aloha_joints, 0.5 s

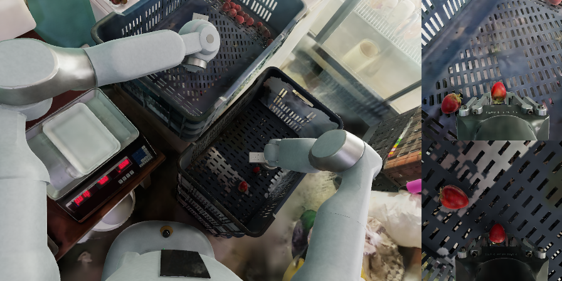R joints -167 -69 44 65 57 -9 -17, 423 -368 -145, 2 -11 -99, 100 5 1, 30. L joints 156 73 -106 -68 -151 28 -61, 670 8 219, 42 -2 -91, -3 -100 1, 27. Camera 140 45 989, 33 -15 -93, 8 -98 19
[2.727, 1.282, -1.858, -1.195, -2.632, 0.487, -1.057, 0.27, -2.917, -1.198, 0.773, 1.142, 1.003, -0.154, -0.303, 0.29]

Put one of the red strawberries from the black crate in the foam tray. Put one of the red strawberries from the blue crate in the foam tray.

[2.582, 1.165, -1.899, -1.401, -2.735, 0.488, -1.206, 0.25, -2.726, -1.134, 0.792, 1.423, 1.053, -0.242, -0.208, 0.28]
